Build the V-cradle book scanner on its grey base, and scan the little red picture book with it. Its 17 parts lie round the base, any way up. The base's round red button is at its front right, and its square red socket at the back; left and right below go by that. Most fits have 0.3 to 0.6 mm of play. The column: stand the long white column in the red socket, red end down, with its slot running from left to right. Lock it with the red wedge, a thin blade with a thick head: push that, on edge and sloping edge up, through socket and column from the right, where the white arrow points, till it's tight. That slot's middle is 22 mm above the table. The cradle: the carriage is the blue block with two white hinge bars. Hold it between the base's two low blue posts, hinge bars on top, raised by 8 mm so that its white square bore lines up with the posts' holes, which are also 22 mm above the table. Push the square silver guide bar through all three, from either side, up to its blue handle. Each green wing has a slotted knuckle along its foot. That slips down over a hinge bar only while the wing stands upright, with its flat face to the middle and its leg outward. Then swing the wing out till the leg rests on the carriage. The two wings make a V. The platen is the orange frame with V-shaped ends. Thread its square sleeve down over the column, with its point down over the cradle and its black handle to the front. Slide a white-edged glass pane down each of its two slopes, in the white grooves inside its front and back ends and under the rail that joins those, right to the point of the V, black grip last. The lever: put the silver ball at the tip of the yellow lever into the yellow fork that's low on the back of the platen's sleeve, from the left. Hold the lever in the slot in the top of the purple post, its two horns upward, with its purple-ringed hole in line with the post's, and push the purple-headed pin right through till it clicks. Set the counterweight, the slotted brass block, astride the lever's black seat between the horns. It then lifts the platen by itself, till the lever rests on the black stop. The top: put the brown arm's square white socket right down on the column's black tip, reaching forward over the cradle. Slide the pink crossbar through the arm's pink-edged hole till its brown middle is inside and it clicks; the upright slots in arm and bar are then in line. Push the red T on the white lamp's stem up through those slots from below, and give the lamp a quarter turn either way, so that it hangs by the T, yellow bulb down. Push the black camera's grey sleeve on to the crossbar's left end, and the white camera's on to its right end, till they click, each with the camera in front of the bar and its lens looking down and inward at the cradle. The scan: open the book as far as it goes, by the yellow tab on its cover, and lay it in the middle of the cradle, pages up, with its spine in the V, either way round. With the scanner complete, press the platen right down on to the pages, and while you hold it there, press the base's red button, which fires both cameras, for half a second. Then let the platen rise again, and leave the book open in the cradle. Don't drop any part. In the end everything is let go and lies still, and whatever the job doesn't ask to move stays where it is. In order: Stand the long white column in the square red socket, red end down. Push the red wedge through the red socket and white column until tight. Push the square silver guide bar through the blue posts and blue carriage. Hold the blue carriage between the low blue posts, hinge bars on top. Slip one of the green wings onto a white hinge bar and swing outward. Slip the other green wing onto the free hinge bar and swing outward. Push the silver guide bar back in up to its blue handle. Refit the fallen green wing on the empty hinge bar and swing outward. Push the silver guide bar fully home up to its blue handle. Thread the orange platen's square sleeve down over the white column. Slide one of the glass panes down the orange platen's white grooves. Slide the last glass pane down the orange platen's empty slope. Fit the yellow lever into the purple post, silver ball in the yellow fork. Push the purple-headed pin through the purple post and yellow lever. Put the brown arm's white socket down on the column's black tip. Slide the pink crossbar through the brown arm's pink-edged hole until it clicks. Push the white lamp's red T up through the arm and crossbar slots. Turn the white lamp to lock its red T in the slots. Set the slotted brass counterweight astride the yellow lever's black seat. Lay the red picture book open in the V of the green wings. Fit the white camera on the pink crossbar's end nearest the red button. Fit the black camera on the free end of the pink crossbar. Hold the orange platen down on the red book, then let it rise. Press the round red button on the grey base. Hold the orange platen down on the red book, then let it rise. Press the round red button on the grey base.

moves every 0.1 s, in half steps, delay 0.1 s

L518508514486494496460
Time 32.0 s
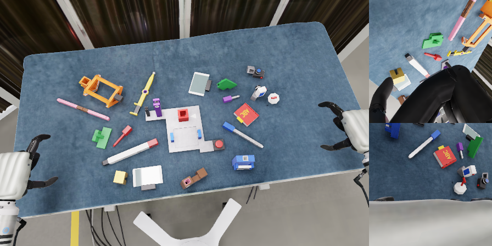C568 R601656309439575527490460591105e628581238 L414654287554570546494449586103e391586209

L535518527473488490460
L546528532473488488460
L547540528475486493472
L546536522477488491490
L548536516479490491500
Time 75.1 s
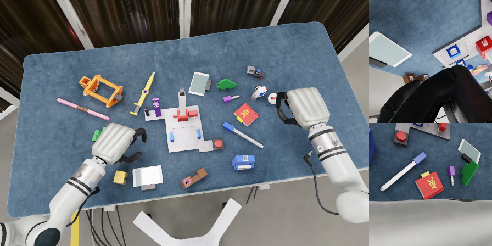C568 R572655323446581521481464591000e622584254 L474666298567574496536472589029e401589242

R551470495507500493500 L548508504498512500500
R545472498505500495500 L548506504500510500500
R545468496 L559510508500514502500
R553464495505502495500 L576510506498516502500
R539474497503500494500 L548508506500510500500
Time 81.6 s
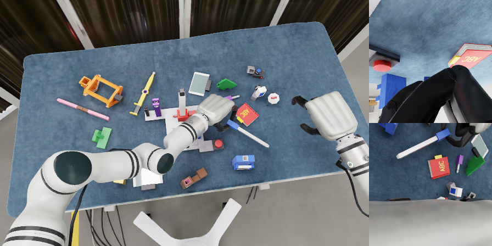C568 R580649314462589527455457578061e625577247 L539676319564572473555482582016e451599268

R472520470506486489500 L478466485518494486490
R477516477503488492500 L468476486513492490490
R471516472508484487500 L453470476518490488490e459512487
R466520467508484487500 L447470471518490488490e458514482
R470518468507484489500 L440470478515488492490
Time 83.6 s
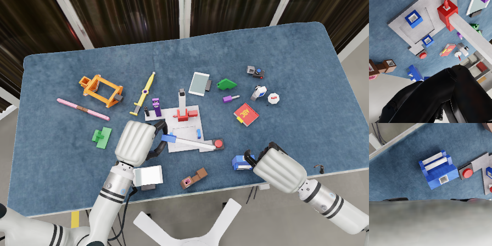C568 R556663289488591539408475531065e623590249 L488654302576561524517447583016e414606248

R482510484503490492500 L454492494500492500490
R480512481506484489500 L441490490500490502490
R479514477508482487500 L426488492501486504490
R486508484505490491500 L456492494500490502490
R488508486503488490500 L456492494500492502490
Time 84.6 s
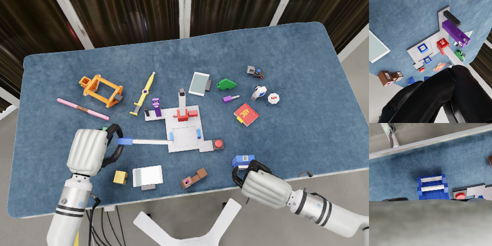C568 R549668281496589546401492507066e622589252 L460650298568564536504448585016e402597238

R495510495508482485500 L426488494499488508490e471464472
R495506495503490490500 L454492494499492504490
L456492496498494504490
L442490496497492506490
L426488496497490508490
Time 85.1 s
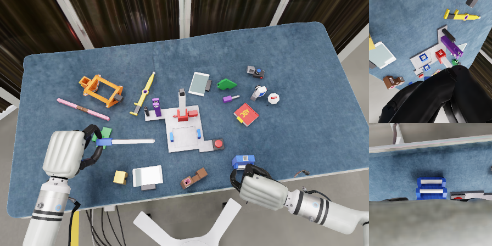C568 R548669281499587550400500498066e621588254 L446648297563567539500450586016e397590234

L454494498498494504490
L452494498497494506490
L440492496495494507490
L424490498495492509490
L454494498495496505490
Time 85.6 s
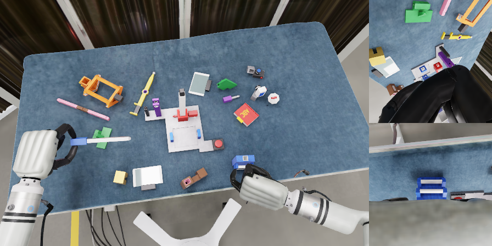C568 R548669281500587550400500498066e621588254 L431645296557572541496452588016e394580231

L452496500495496507490
L446496499495496507490
L441494502497494510490
L454496500495496507490
L472496500497498506490
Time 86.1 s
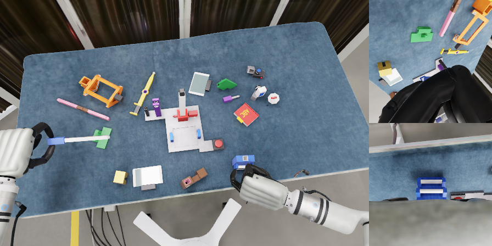C568 R548669281499587550400500498066e621588254 L418644296551576540495456590016e392572229

L478500501497498508490
L480506501495498507490
L478506501495498505490
L482504502497498506490
L484504502497498506490
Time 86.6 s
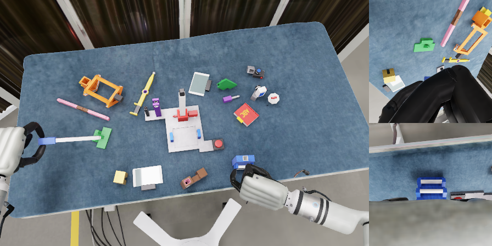C568 R548669281499587550400500498066e621588254 L412645297546580538496459591016e393568229

L484504502
L484504500497500506490
L484504500497498506490
L490502501
hold
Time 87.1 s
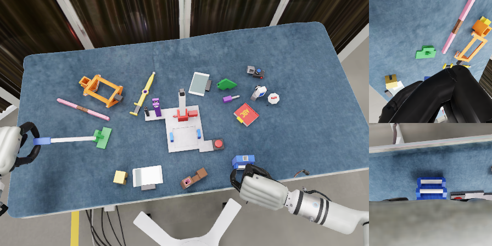C568 R548669281500587550400500498066e621588254 L408646297542583537496461592016e393567230

hold
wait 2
R499514510
R498524518500500502500
R496520518
R494516511
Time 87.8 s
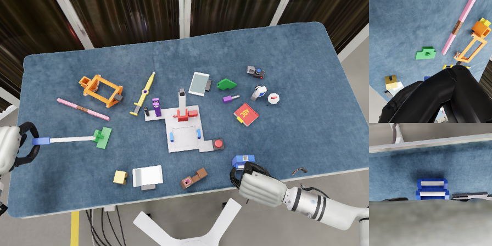C568 R548672283500587550400500499066e620590255 L408646297542583537496461592016e393567230

R497516510
R497514508
R497512508
R495508505
R498510502
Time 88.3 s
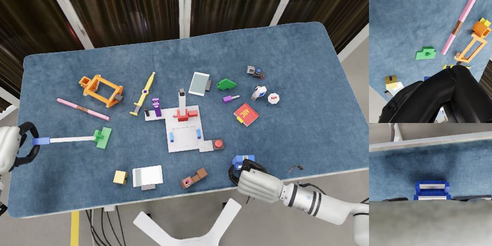C568 R548676285499587550400500498066e619593256 L408646297542583537496461592016e393567230

R500512502
R500512500
R498506498
R496502498
hold
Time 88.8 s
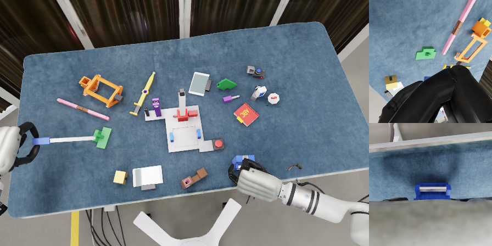C568 R549678286499586550400500498066e618595256 L408646297542583537496461592016e393567230

hold
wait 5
R500500498500498498460
R500500500500498498460
R500500500500500500460
R502500500500500500460
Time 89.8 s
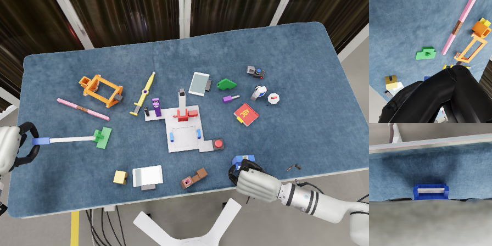C568 R548678286499587550400500498053e618595256 L408646297542583537496461592016e393567230

R502500500500500500460
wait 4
R500482500498502502490
R500462502496502503490
R497468506487508510490
R497482508478516517490
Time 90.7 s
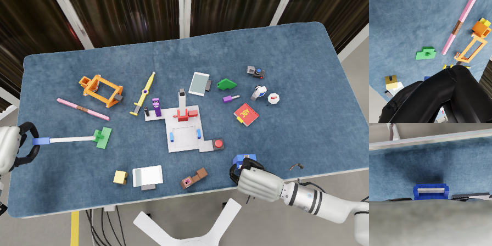C568 R548674286497588547400497500053e619591256 L408646297542583537496461592016e393567230

R493484509477518519490
R490482513477518519490
R488484515477518519490
R488484517477516519490
R486484516475516519490
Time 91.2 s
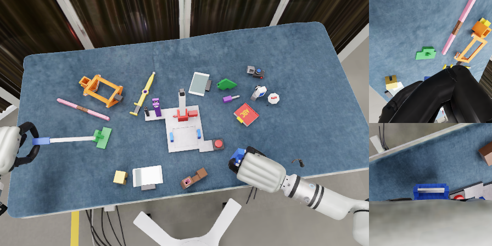C568 R546670288487596526403482518053e619589257 L408646297542583537496461592016e393567230

R484484518477518519490
R482486518477518519490
R482490516475518519490
R480490516475518519490
R480490516477518519490
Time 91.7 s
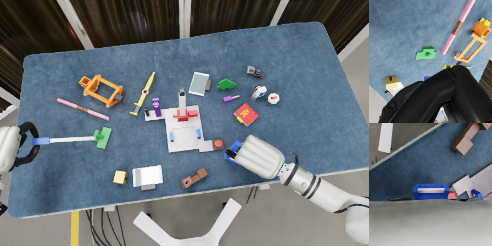C568 R543667292473596507413472540053e618589259 L408646297542583537496461592016e393567230

R478492517477518519490
R474494515475518519490
R472494514475518519490
R472494514475518519490
R472496516475518519490
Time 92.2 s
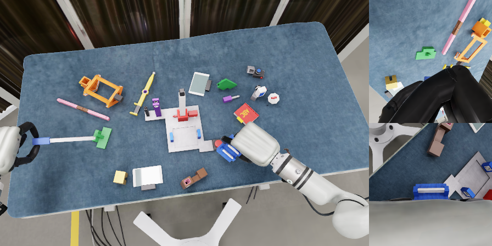C568 R538666297457590492427470561053e617590260 L408646297542583537496461592016e393567230

R472498516475518519490
R470498514476518517490
R468498514476520517490
R464498515475520519490
R462500515475520519490
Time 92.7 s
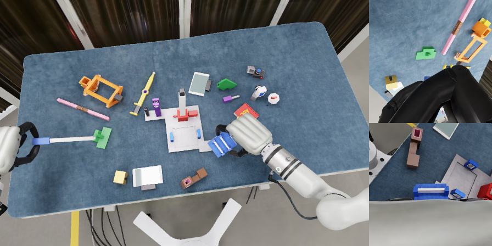C568 R532666302441579483444476580053e615592262 L408646297542583537496461592016e393567230

R457500517477520519490
R456500516477520519490
R451502518477522519490
R449502522478522517490
R441502521480522518490
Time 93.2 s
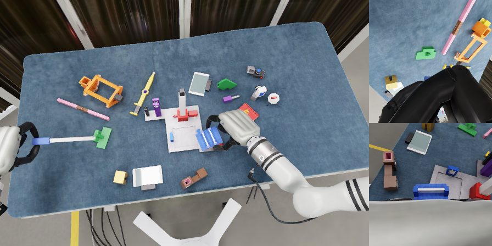C568 R523668307426565481466488593053e609599265 L408646297542583537496461592016e393567230

R441502521482522516490
R456502512488514513490
R462502511493512509490
R468506512493514507490
R467504508493512509490
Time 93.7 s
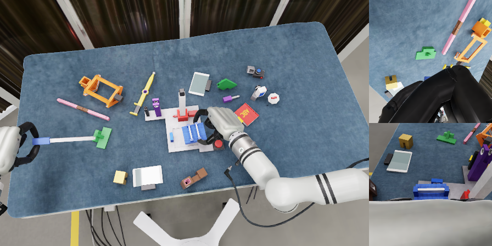C568 R513669311418555486481497598053e600606269 L408646297542583537496461592016e393567230

R473504507493510507490
R479504505495508505490
R486500502498504504490
R492506499
R496512499
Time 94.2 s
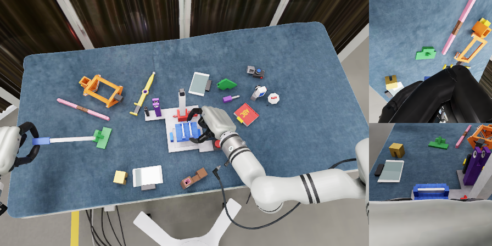C568 R508671313414550491489501599053e594611269 L408646297542583537496461592016e393567230

R496514499
R496516498
R496510498
R499504496
hold
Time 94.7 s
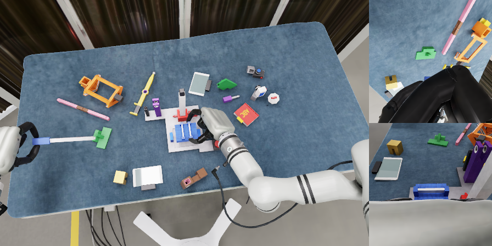C568 R507673313414550491489500599053e593613269 L408646297542583537496461592016e393567230

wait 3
R494500497
R492502497500500502490
R494508499
R498512500
R498514498
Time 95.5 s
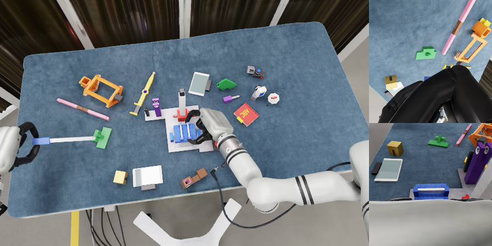C568 R506674313414549491489500599053e593614268 L408646297542583537496461592016e393567230

R498514498
R498514498
R498512500
R496512499
R496510498
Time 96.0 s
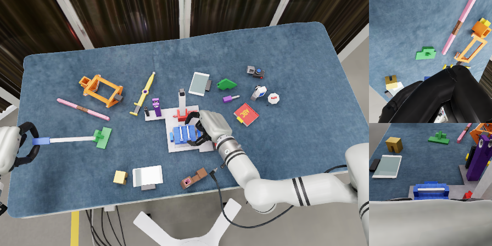C568 R506677313414549491489500599053e592615268 L408646297542583537496461592016e393567230

R498510498
R498510498
R498508500
R498504500
hold
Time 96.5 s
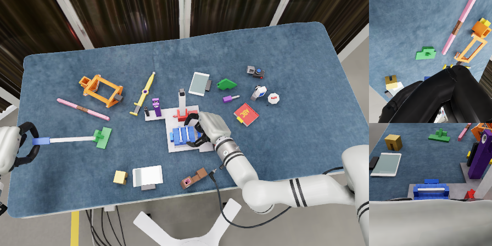C568 R506679312414550490489501599053e591617267 L408646297542583537496461592016e393567230

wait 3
L524514505498502498490
L547528510497502496490
L563538510493500489490
L561542508491500489490
L558544507491500489490
